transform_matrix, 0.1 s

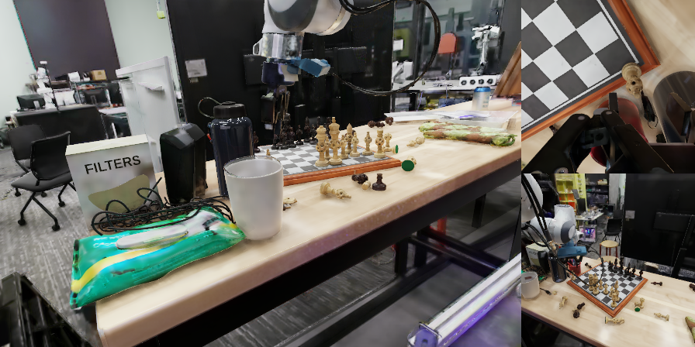R 515 193 130, 14 9 -99, -62 79 -1, 50. Camera -68 576 266, 82 -47 -32, -52 -85 -8
matrix: -0.774 -0.619 0.137 0.515 -0.612 0.786 0.092 0.193 -0.164 -0.013 -0.986 0.130; gripper: 0.050

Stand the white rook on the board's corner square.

matrix: -0.750 -0.647 0.137 0.524 -0.638 0.762 0.110 0.201 -0.175 -0.005 -0.984 0.126
